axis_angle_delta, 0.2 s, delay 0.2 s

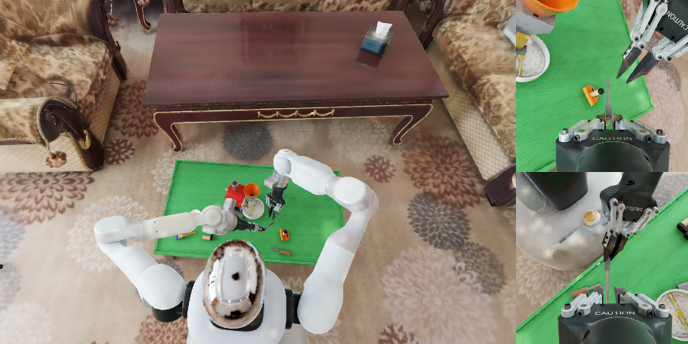R 403 -87 427, -46 10 -88, 59 78 -22, 19. L 348 -52 401, 15 -68 -71, -28 -72 63, 10. Camera -85 -34 1651, 51 2 -86, 8 -100 2

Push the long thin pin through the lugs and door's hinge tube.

right position: 0.6 -0.3 0.9; rotation: -0.81 -0.59 0.04 0.4; gripper: 2.0
left gripper: 0.0
